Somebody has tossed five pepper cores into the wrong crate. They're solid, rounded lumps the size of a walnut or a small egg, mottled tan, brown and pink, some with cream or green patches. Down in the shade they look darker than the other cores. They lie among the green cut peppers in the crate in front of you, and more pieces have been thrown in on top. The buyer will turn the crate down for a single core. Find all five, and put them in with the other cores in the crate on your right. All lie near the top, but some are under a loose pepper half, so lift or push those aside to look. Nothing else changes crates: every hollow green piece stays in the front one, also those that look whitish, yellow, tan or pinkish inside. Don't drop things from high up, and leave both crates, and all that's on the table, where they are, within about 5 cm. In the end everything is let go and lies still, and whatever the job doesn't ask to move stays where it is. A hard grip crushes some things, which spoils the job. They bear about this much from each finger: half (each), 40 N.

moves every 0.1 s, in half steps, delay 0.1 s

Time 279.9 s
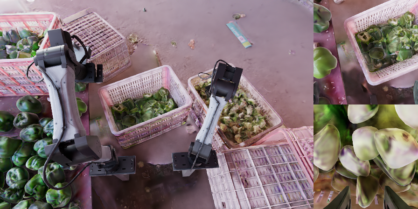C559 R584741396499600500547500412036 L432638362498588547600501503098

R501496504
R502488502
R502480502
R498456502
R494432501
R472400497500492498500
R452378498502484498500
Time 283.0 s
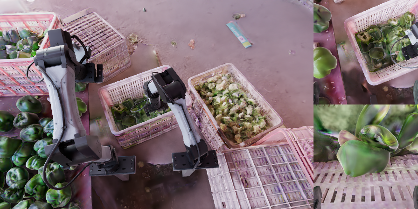C559 R498753378505599490592499538097 L432638362498588547600501503098

R493516493
R493516493
R495512493
R496508497
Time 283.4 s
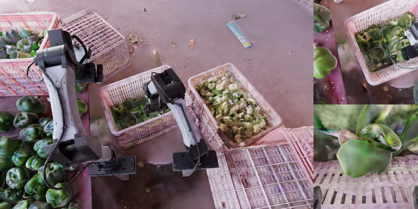C559 R498755377505599489592499540097 L432638362498588547600501503098

hold
hold
hold
hold
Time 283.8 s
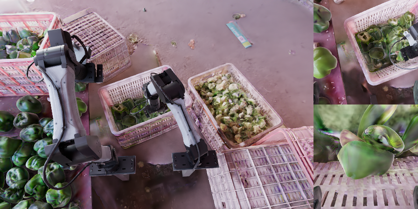C559 R497755377505599490591500541097 L432638362498588547600501503098

hold
R502506498498500502500
R505512497
R505516497495500503500
R504514499495502505500
R502514498495502507500
R502514502494502509500
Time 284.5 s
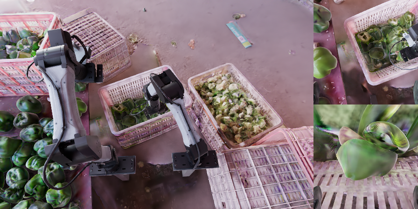C559 R498758375505599487591501542097 L432638362498588547600501503098

R503514505496504510500
R505514507494504509500
R503514509496504510500
R503514509496504510500
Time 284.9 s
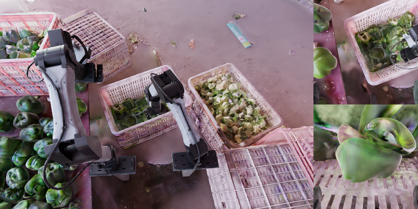C559 R499761374502599484591505541097 L432638362498588547600501503098

R498508512499502508500
R498506514499502508500
R495506515499504508500
R497510516498504510500
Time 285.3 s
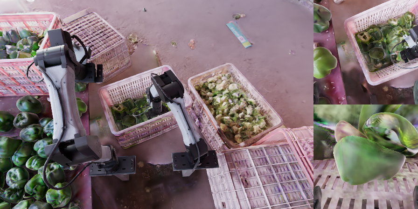C559 R499764373501598482591507541097 L432638362498588547600501503098

R500512512496504510500
R500512512496504510500
R498508514498504510500
R496506513499504508500
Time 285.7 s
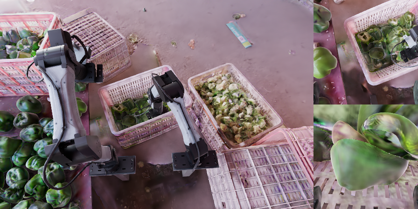C559 R500766373498598479591510540097 L432638362498588547600501503098

R496508513501502506500
R496512512501502506500
R496510512
R496510512
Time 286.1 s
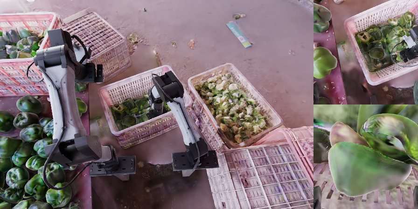C559 R500769372498598479591511540097 L432638362498588547600501503098

R496512512
R494512513503504505500
R494512513
R494512513
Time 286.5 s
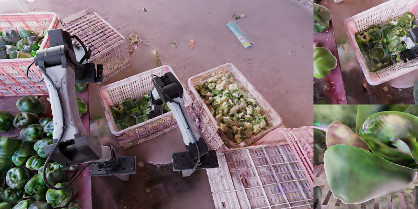C559 R500771372497598479591511540097 L432638362498588547600501503098

R492512513
R492512513
R492510513
R492510513
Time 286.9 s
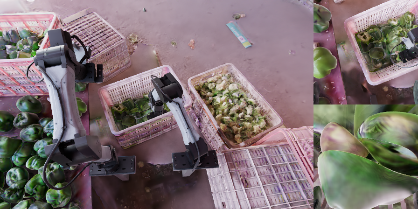C559 R500774371497598479591511540097 L432638362498588547600501503098

R492512511
R492508511
R492504513
R491498515
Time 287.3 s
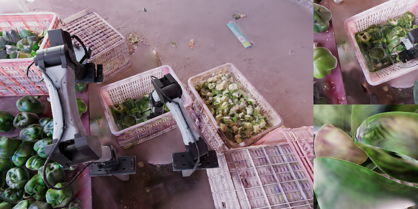C559 R500776371497598479591511540097 L432638362498588547600501503098

R491496515
R492496513
R494496513
R494496509
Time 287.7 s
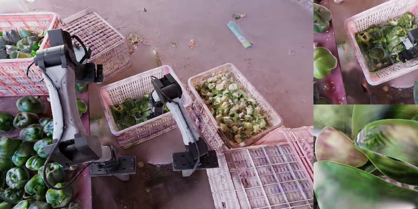C559 R500776372496598480591512540097 L432638362498588547600501503098

R495498505
hold
hold
R500500498498502500495
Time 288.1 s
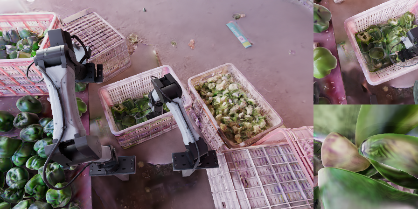C559 R499776373495598480591513539097 L432638362498588547600501503098

R502500498498500500495
R502500498498500498490
R503500496498500498490
R503500494498500500490
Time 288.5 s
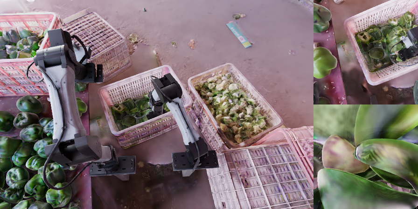C559 R499775374495598481591512539087 L432638362498588547600501503098

R503500492496500499490
R503500492498500500490
R501500492498500500490
R501500492498500500505
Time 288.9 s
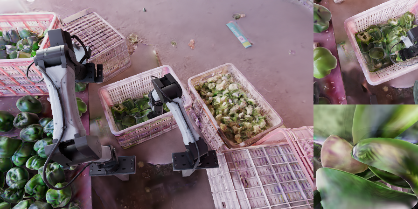C559 R499776373495598481591512539085 L432638362498588547600501503098

R501500494
R503500494
R503500494
R503500494
R501500494
R501500494
R503500494
R503500494
R501500494
R501500494
R501500494
R503500494
R503500494
R503500494
R503500494
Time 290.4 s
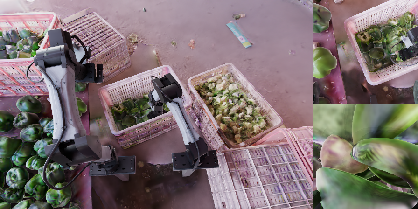C559 R499776373494598481591513538085 L432638362498588547600501503098

R503498496
R503498496
R503498496
R503490496
R505482497
R502460498
R502438502
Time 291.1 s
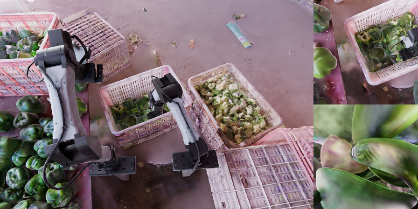C559 R499776373494598481591513538085 L432638362498588547600501503098

R502414502
R502400500
R501396506
R500398514
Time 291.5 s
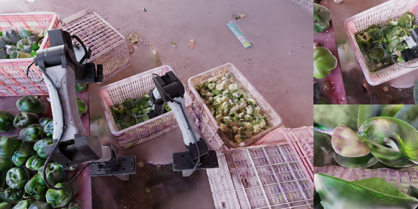C559 R499766372494598481592513538085 L432638362498588547600501503098

R498402546500498498500
R495402576507496497500
R502410624514496498500
R509418666527496498500
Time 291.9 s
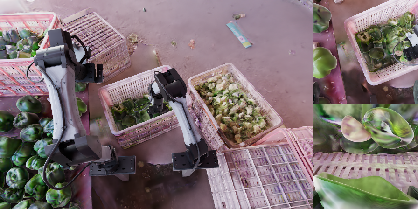C559 R499755377496597477592513537085 L432638362498588547600501503098

R519446678533496497500
R532482658532494493500
R536526611522492488500
R530546586518492487500
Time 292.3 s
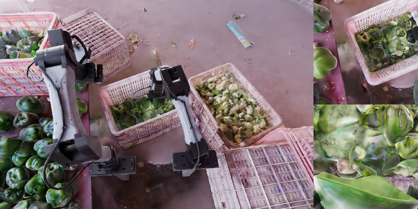C559 R501751400494599490592509537085 L432638362498588547600501503098

R520550574518492491500
R511546577521494493500
R509544577523494496500
R507544578525496496500
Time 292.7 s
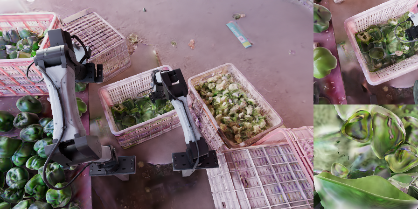C559 R503762403498599489592507539085 L432638362498588547600501503098

R504546576525496498500
R502548575527496498500
R500534575529496499500
R498520575529496499500
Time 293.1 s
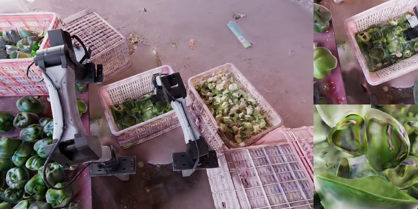C559 R504772403499599488592506539085 L432638362498588547600501503098

R497500579530496501500
R497492579530496501500
R497490577528496501514
R497490577528498501514
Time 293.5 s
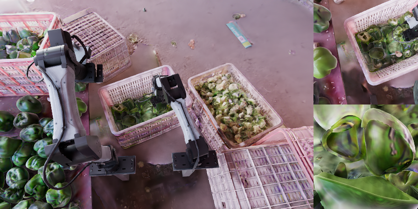C559 R504773404499599488592506540089 L432638362498588547600501503098

R498490575528498501509
R498492571527498498500
R498494559522498500500
R499498542518498499500
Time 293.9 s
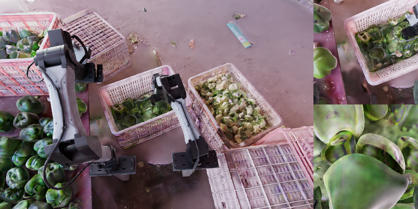C559 R504772410499600496591503540097 L432638362498588547600501503098

R498500522510498500500
R498502510
hold
hold
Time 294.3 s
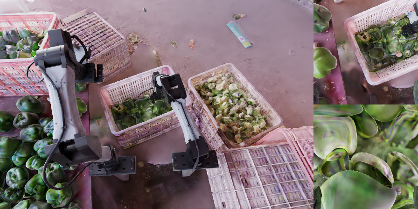C559 R504772413499600501591500541097 L432638362498588547600501503098

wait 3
R498490500
R500482498
R500456498
R501430496
R494402487498498500500
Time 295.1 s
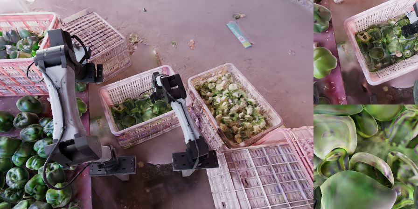C559 R505772412500600499591501541097 L432638362498588547600501503098

R486372486502494500500
R465372454498480500495
R449388416494466499495
R430438383488452496490
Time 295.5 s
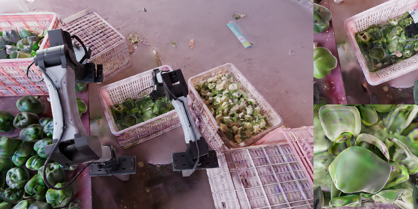C559 R503758407500600499589501546093 L432638362498588547600501503098

R423480367487444496490
R432514383490446498490
R447526404494450499490
R458522436499460504490
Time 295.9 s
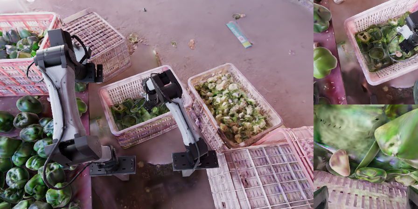C559 R493761384506599489572504569078 L432638362498588547600501503098

R463522455501468504490
R477516468501478504490
R485516471500484502490
R492512472498490500490
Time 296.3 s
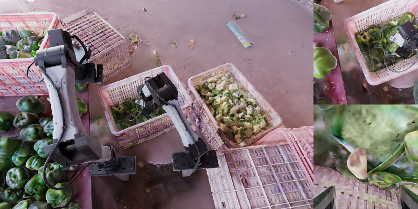C559 R489764380505600491563504578064 L432638362498588547600501503098

R498508475496494499492
R502506476496496499500
R506506477494496497500
R506506475494496497500
